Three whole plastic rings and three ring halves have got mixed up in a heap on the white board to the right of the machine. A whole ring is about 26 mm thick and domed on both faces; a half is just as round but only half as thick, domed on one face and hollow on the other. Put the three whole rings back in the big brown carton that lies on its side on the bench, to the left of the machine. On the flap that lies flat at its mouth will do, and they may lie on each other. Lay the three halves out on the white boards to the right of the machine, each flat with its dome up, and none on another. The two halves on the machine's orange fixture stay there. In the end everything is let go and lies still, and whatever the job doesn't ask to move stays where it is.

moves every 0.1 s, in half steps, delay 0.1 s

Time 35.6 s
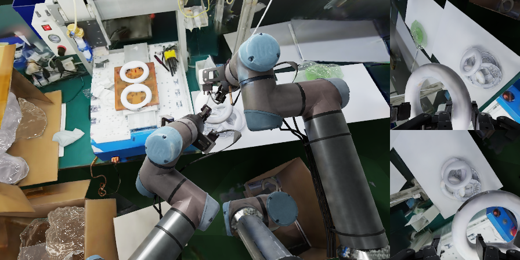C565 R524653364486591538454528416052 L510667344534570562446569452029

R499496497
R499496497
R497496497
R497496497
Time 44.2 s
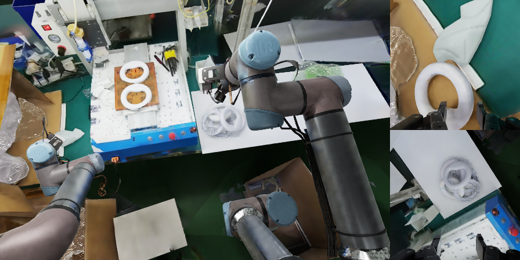C565 R524652363486591538454528416052 L330743333452585523574553458045

L507482499
L504488500
L502492501
L502494501
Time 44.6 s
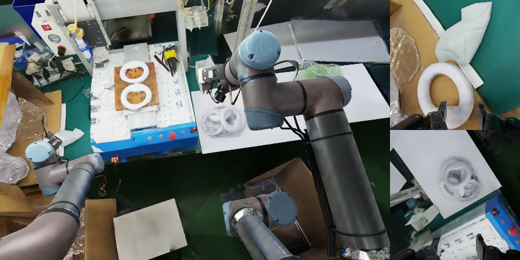C565 R524652363486591538454528416052 L331741332452585523574553458045

hold
hold
hold
hold
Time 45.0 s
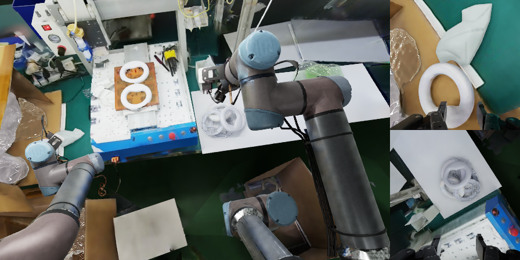C565 R524652363486591538454528416052 L331740332452585524574553458045

hold
R506518507496498500500
R522572525488494502500
R547648544481490505500
R576730556472484510500
R569702547476486510500
R589750536473484517500
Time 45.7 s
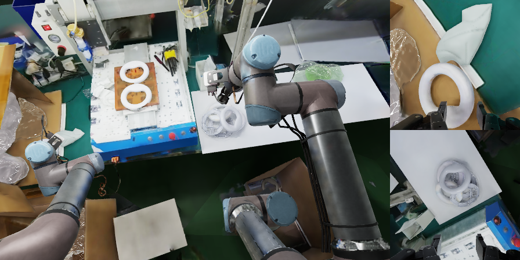C565 R528666368484594531457521412052 L331740332452585524574553458045

R598776515474484526500
R580726506480488522500
R582740485481488529500
R575730467486490533500
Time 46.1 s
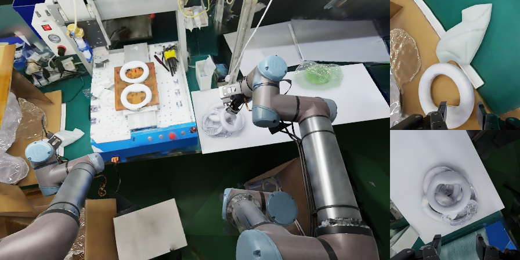C565 R539696371475595519462508408052 L331740332452585524574553458045

R564714456490492535500
R547672455494494530500
R530616465497498523500
R516568478499498513500
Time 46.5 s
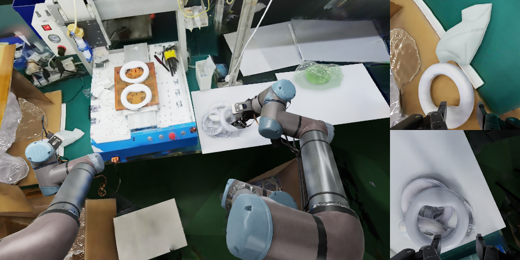C565 R547722367462591513464499407052 L331740332452585524574553458045

R507534488500500506500
R502516494
R501508498
hold
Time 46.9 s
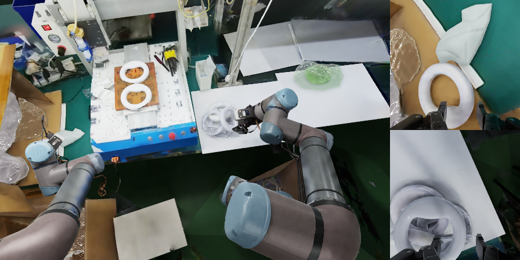C565 R548728365458590513465497406052 L331740332452585524574553458045

hold
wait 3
R493508501
R487516501498498499500
R482526501
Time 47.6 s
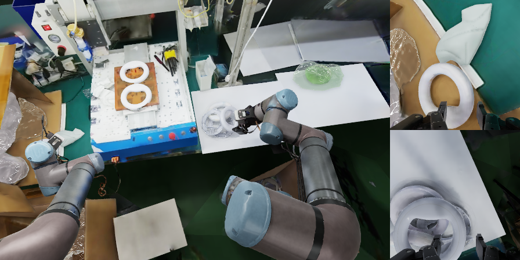C565 R548729365458590513465497406052 L331740332452585524574553458045

R478534501496498498500
R477538503
R475540502
R477540503
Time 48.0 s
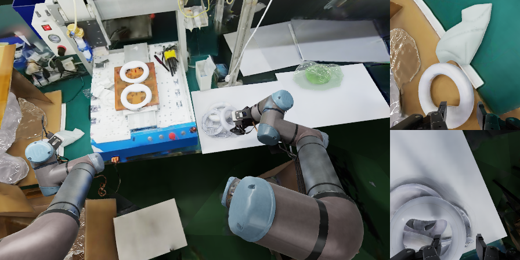C565 R546732365458590511465496406052 L331740332452585524574553458045

R480538502
R484532502
R487526501
R488524502
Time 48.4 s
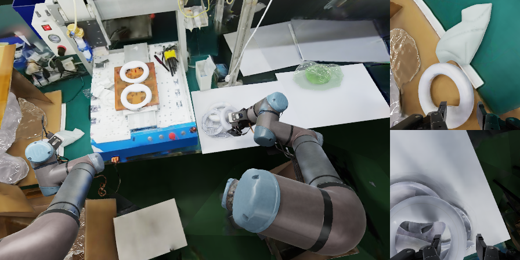C565 R543737366458590511466496406052 L331740332452585524574553458045

R491516501500498500460
R493512501500498500460
R496506500500500500460
R498504499
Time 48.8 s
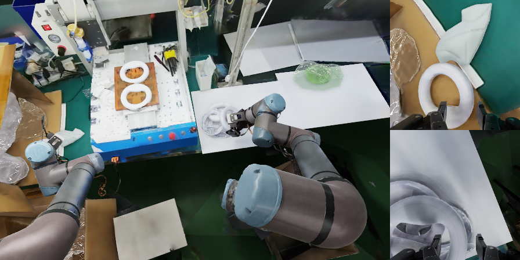C565 R542739366458590511466496406045 L331740332452585524574553458045

R498502499500500500461
R500502500500500500473
R500492500498500499473
R500484500498500499473
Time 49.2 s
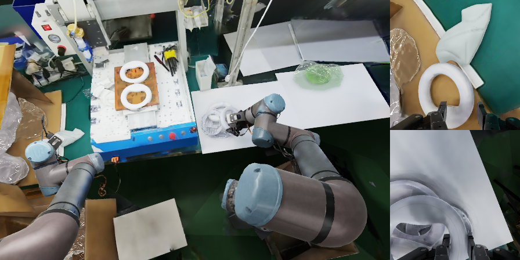C565 R542739366458590511466496406027 L331740332452585524574553458045

R500474500
R500466500
R501464503
R502462501
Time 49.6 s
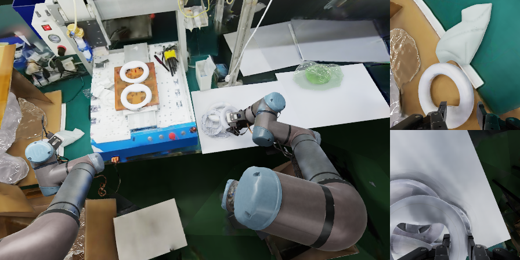C565 R542737366459590510466495406027 L331740332452585524574553458045

R501462503
R502460501
R501470503
R502478501
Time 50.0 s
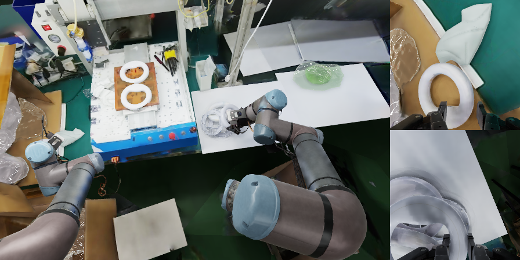C565 R542733366459590510466495406027 L331740332452585524574553458045

R501486503
R502492501
R501494503
R501496503
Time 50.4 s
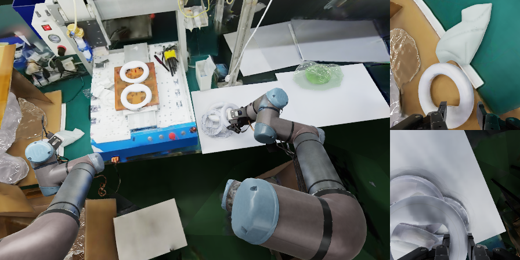C565 R542731366459590510466495406027 L331740332452585524574553458045

R501496503
hold
hold
hold
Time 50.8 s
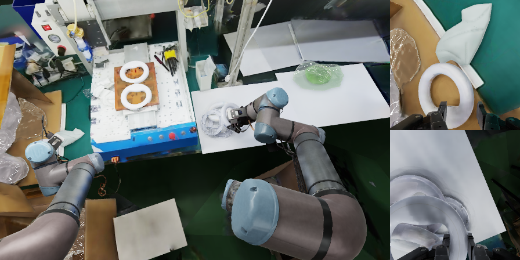C565 R542731366459591510466495406027 L331740332452585524574553458045

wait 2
R510504502498504499490
R534512512492516494490
R574526525483534489490
R622540541474556480490
R668552549466576473490
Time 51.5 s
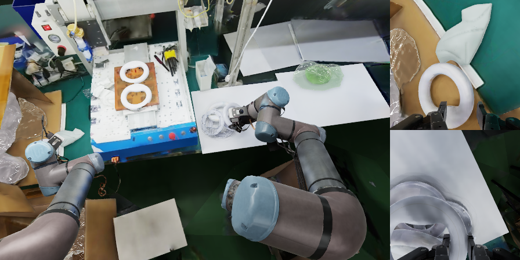C565 R546732367461592510460493409027 L331740332452585524574553458045

R706562552459592468490
R733570549457604462490
R748572540456610460490
R747570526461608459490
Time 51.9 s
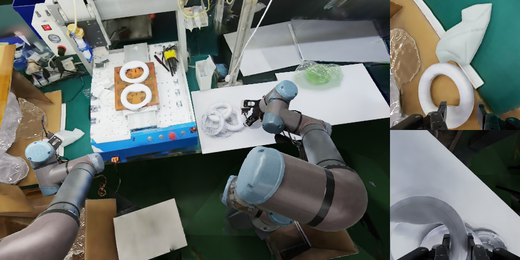C565 R568739374476597506430487430026 L331740332452585524574553458045

R730564515464602461490
R699554506471586466490
R652542499479566474490
R601528497485544483490
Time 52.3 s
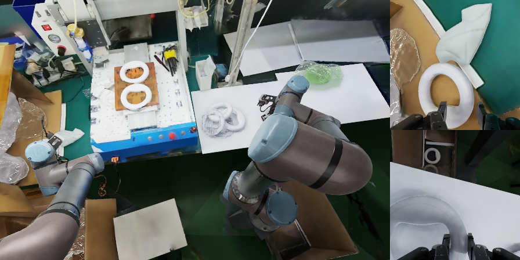C565 R596746376493600497406492467026 L331740332452585524574553458045

R560516497491526490490
R531508498496514494490
R515504500499506497490
R506504500
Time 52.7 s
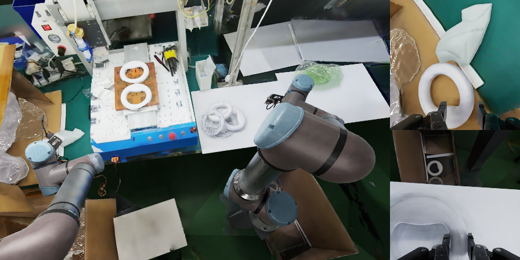C565 R605749376498600493402497481026 L331740332452585524574553458045

R503502499
hold
hold
hold
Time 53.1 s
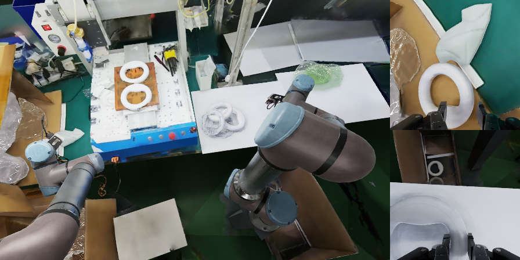C565 R606749376498600493402497482026 L331740332452585524574553458045

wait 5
R501508503499500497490
R501518503
R500526504496500494490
R501534503495500491490
R501536503495500491490
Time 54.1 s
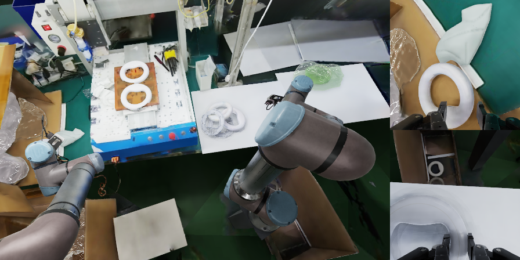C565 R606750376500600493402498481026 L331740332452585524574553458045

R501536503497500492490
R499532502498500495490
R500528500
R500520500
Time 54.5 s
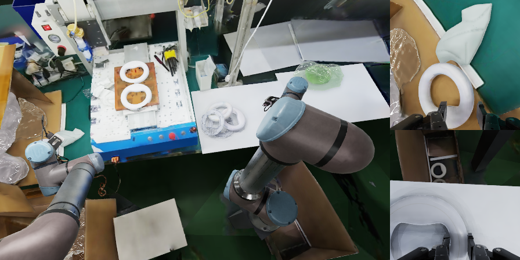C565 R606754376503600491402501481026 L331740332452585524574553458045

R500512500
R500508500498500499526
R500504500498500499526
R500504500500500500526
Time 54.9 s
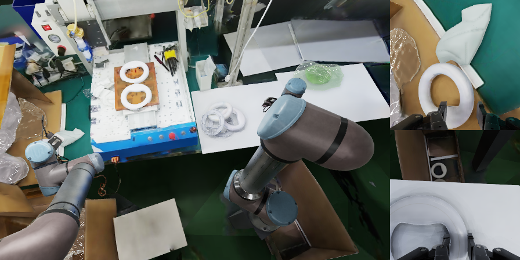C565 R606756376503600491402501481026 L331740332452585524574553458045

R502502501500500500526
R502490501500500500520
R502478501500500500505
R500468500
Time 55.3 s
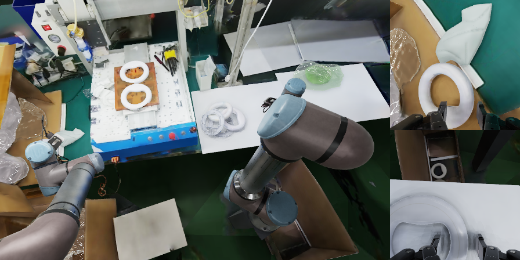C565 R606757376503599491402501481052 L331740332452585524574553458045

R502460501
R502458501
R500456500
R500454500
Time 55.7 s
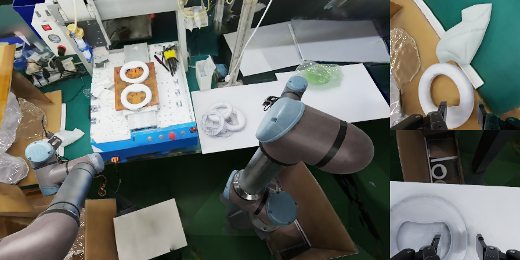C565 R606753376503599490402501481052 L331740332452585524574553458045

R500454500
R500464500
R500474500
R500484500
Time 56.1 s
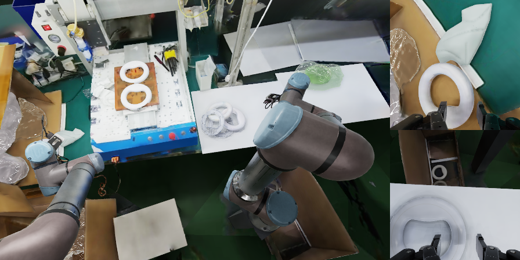C565 R606748376503599490402501481052 L331740332452585524574553458045

R500490500
R502494501
hold
hold
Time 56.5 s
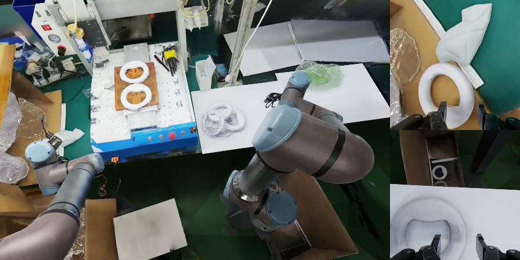C565 R606746376503599490402501481052 L331740332452585524574553458045

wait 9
R496500500
R486498503500504500500
R472494510498508499500
R453488515497514497500
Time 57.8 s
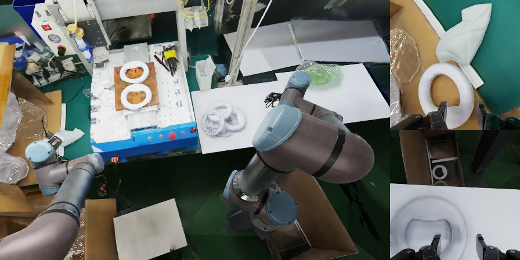C565 R605746376503600491402502482052 L331740332452585524574553458045

R434482522495520496500
R417476528496526494500
R398472531494530493500
R381468530493534491500
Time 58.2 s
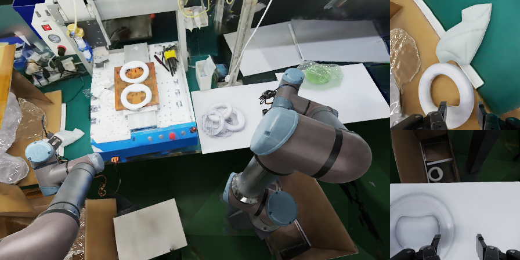C565 R598745379504599489401503489052 L331740332452585524574553458045

R366464528494536489500
R354460523493540486500
R345458517493542486500
R337454510494544484500
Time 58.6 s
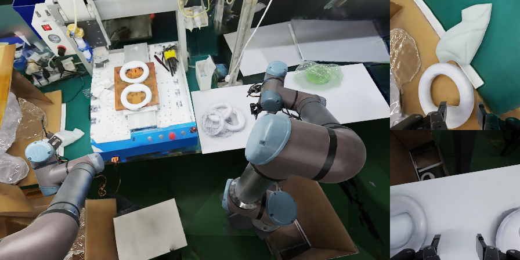C565 R583741382506599485400507504052 L331740332452585524574553458045

R334452502494544482500
R336452493495542481500
R339452486498542480500
R344452478498540480500
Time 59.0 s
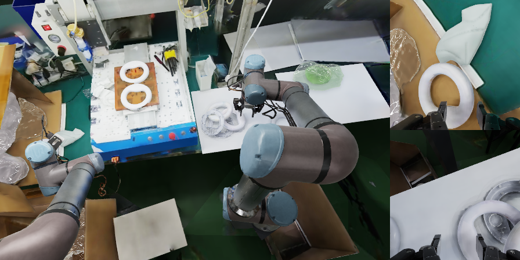C565 R563736383510598481403514522052 L331740332452585524574553458045

R353454473500538478500
R365456469501534481500
R381460469501530481500
R398466470503526484500
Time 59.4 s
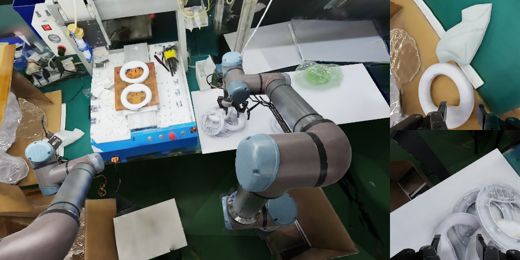C565 R546730380515597479409522536052 L331740332452585524574553458045

R418472474501520487500
R441480481502514490500
R462486488500508494500
R479490493502506496500
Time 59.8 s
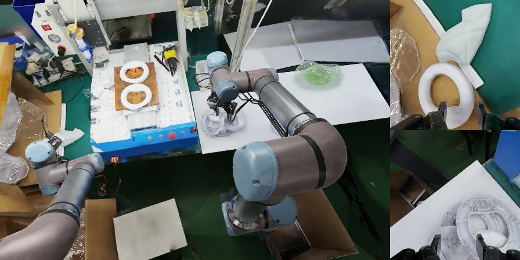C565 R535727376518596478415527545052 L331740332452585524574553458045

R490494498
R496496500
R497496501
hold
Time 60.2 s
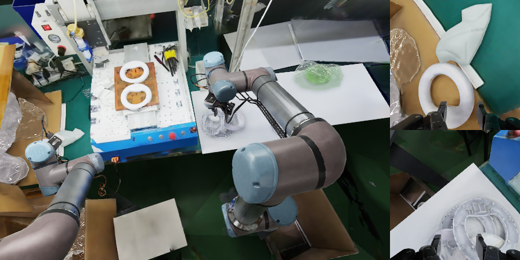C565 R533727376519596478416528546052 L331740332452585524574553458045

hold
hold
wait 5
R500512496495502496500
R499522491493504491500
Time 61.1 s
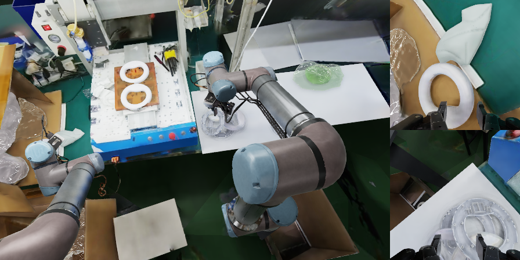C565 R533726376519596478416527547052 L331740332452585524574553458045

R499532487491506485500
R500540485488508482500
R500544485487510479500
R502546486488510477500
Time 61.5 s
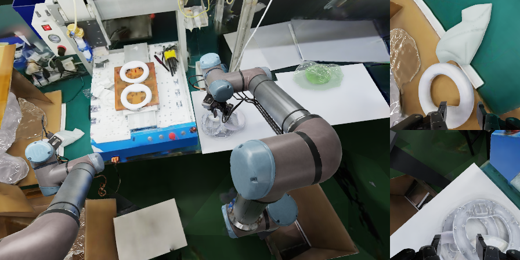C565 R533729375523594474418533547052 L331740332452585524574553458045

R503546484490508483500
R504546484493506486500
R507544483495504491500
R509544484496502494500
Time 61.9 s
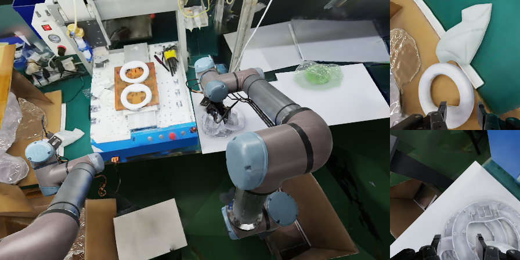C565 R533734373529591470423541549052 L331740332452585524574553458045

R508536486
R507530488
R507526490
R505520493500500500460
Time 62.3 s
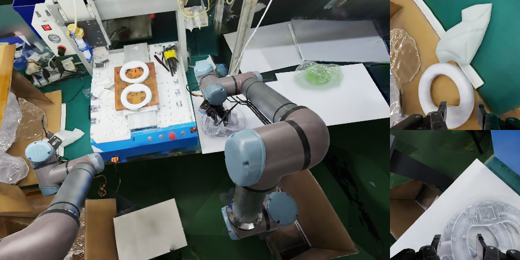C565 R534738371531590469424543549052 L331740332452585524574553458045

R504516495500500500460
R503510497500500500460
R503508497
R502506496498500499461
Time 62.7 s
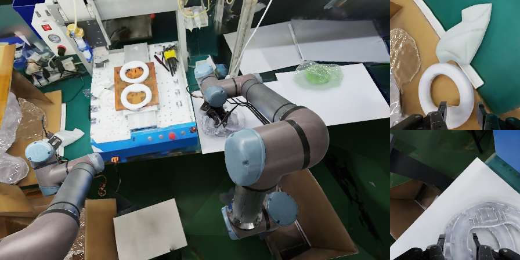C565 R535740371531590469424543549033 L331740332452585524574553458045

R501506498498500499473
R501496498498500499473
R501484498500500500473
R500474500
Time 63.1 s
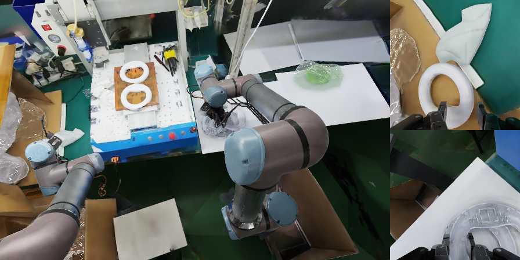C565 R535740371531590468424543548027 L331740332452585524574553458045

R499466502
R498460504
R499458502
R499458502
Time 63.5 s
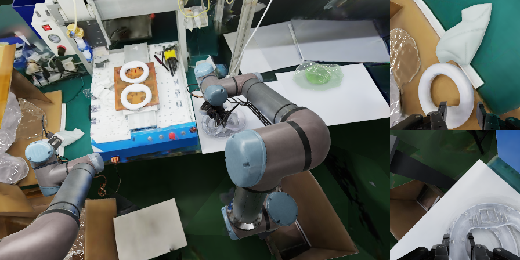C565 R535737370531590468424544548027 L331740332452585524574553458045

R499458502
R499466502
R498474504
R498482504
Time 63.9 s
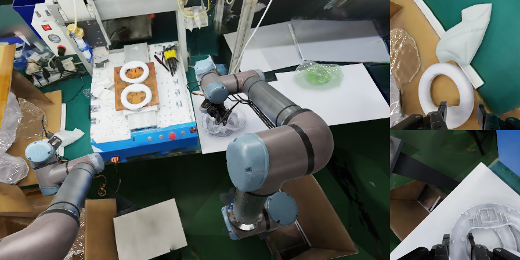C565 R535733370531590468424544548027 L331740332452585524574553458045

R498488504
R499492502
R499494502
R499494502
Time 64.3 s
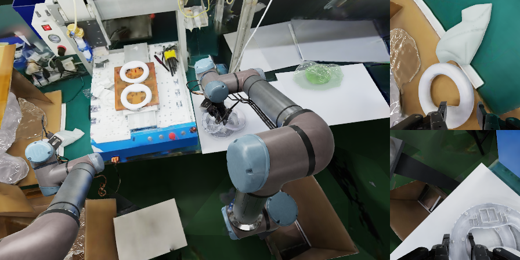C565 R535732370531590468424543548027 L331740332452585524574553458045

R499496502
hold
hold
hold
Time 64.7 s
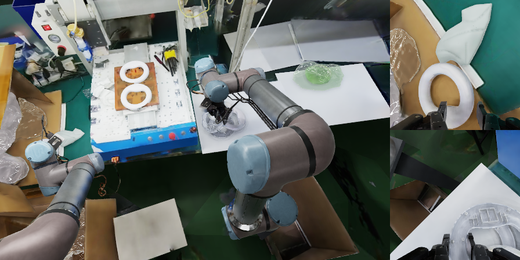C565 R535731371531590469424543549027 L331740332452585524574553458045

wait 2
R503494493496502505490
R512474477484502517490
R522442453472506536490
R529404427461508557490
R527368410458512578490
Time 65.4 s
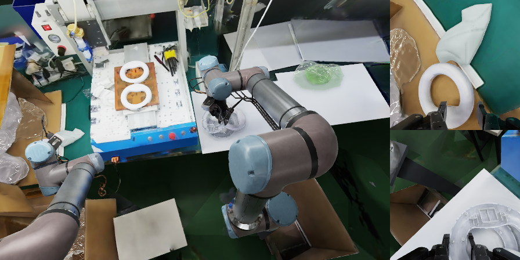C565 R536729368525590463422541547027 L331740332452585524574553458045

R517340403461516592490
R507328407470520598490
R496334422480522594490
R491364444489520573490
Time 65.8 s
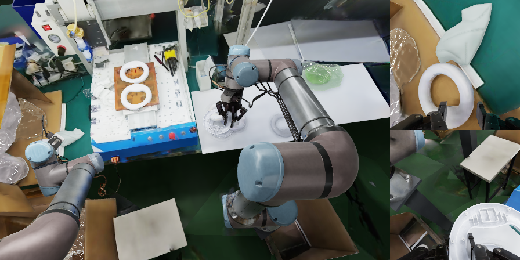C565 R539712357491585448414520546027 L331740332452585524574553458045

R491406466496514550490
R493444482498508530490
R495470491500504515490
R497486497500502506490
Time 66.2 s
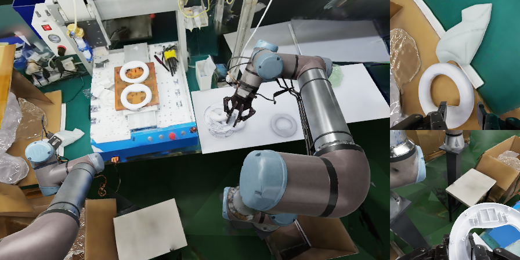C565 R538699352468578446414500552027 L331740332452585524574553458045

R499494497
hold
hold
hold
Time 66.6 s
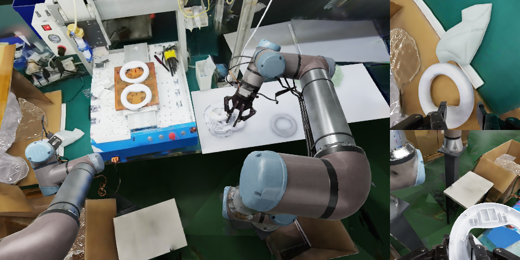C565 R538697351466577446415499552027 L331740332452585524574553458045

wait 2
L519486506503506499500
L572448520510520496500
L651396533519542491500
L737340539530566485500
L711360530527558488500
L763334515533572484500
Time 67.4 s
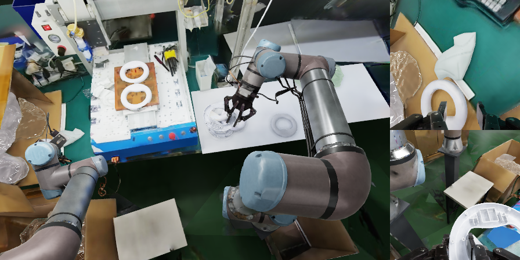C565 R538697351466577446415499552027 L346730336459584535569554451045

L698376503524556489500
L741358485530568486500
L683394482524552490500
L713380464528562490500
